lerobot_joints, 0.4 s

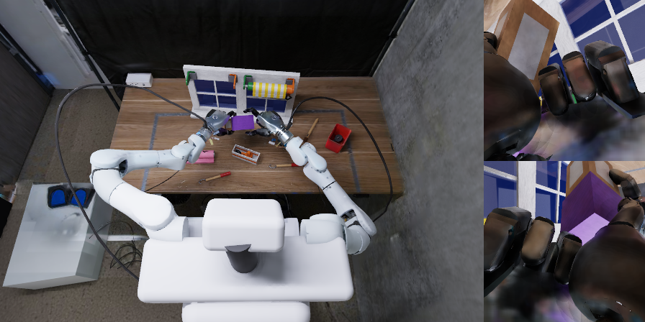R joints -49 -43 -24 -113 -30 6 3, 557 -6 250, 31 72 -62, -84 -10 -54, 81, tips -33 -116 246, -32 -213 246, -5 -142 145, 20 -138 143, 37 -147 131. L joints -29 61 123 -120 6 31 31, 593 69 185, 39 -38 -84, 89 -8 45, 53, tips -47 136 233, -48 202 231, -20 155 132, 0 156 130, 15 166 116. Camera -180 -10 1308, 46 2 -89, 2 -100 -2
{"right_j1.pos": -49.5, "right_j2.pos": -42.8, "right_j3.pos": -24.1, "right_j4.pos": -113.0, "right_j5.pos": -29.8, "right_j6.pos": 6.3, "right_j7.pos": 2.8, "right_grip.pos": 86, "right_thumb_x.pos": -33.2, "right_thumb_y.pos": -116.4, "right_thumb_z.pos": 246.0, "right_index_x.pos": -32.3, "right_index_y.pos": -213.4, "right_index_z.pos": 245.7, "right_middle_x.pos": -5.1, "right_middle_y.pos": -142.1, "right_middle_z.pos": 144.8, "right_ring_x.pos": 20.5, "right_ring_y.pos": -138.0, "right_ring_z.pos": 143.4, "right_little_x.pos": 36.7, "right_little_y.pos": -147.4, "right_little_z.pos": 131.1, "left_j1.pos": -28.8, "left_j2.pos": 61.4, "left_j3.pos": 123.1, "left_j4.pos": -119.7, "left_j5.pos": 5.8, "left_j6.pos": 31.0, "left_j7.pos": 30.9, "left_grip.pos": 56, "left_thumb_x.pos": -47.1, "left_thumb_y.pos": 135.7, "left_thumb_z.pos": 233.0, "left_index_x.pos": -48.5, "left_index_y.pos": 201.7, "left_index_z.pos": 231.2, "left_middle_x.pos": -19.7, "left_middle_y.pos": 154.6, "left_middle_z.pos": 132.4, "left_ring_x.pos": 0.2, "left_ring_y.pos": 155.6, "left_ring_z.pos": 130.2, "left_little_x.pos": 14.8, "left_little_y.pos": 166.0, "left_little_z.pos": 116.0}

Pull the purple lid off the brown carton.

{"right_j1.pos": -49.5, "right_j2.pos": -42.5, "right_j3.pos": -24.2, "right_j4.pos": -113.5, "right_j5.pos": -29.9, "right_j6.pos": 5.7, "right_j7.pos": 2.9, "right_grip.pos": 38, "right_thumb_x.pos": -28.5, "right_thumb_y.pos": -127.9, "right_thumb_z.pos": 246.4, "right_index_x.pos": -28.2, "right_index_y.pos": -201.8, "right_index_z.pos": 246.9, "right_middle_x.pos": -5.1, "right_middle_y.pos": -142.1, "right_middle_z.pos": 144.8, "right_ring_x.pos": 20.5, "right_ring_y.pos": -137.9, "right_ring_z.pos": 143.5, "right_little_x.pos": 36.7, "right_little_y.pos": -147.4, "right_little_z.pos": 131.1, "left_j1.pos": -28.8, "left_j2.pos": 61.4, "left_j3.pos": 123.1, "left_j4.pos": -119.7, "left_j5.pos": 5.8, "left_j6.pos": 31.0, "left_j7.pos": 30.9, "left_grip.pos": 31, "left_thumb_x.pos": -47.1, "left_thumb_y.pos": 135.6, "left_thumb_z.pos": 233.0, "left_index_x.pos": -48.5, "left_index_y.pos": 201.7, "left_index_z.pos": 231.2, "left_middle_x.pos": -19.7, "left_middle_y.pos": 154.6, "left_middle_z.pos": 132.4, "left_ring_x.pos": 0.2, "left_ring_y.pos": 155.6, "left_ring_z.pos": 130.2, "left_little_x.pos": 14.8, "left_little_y.pos": 166.0, "left_little_z.pos": 116.0}
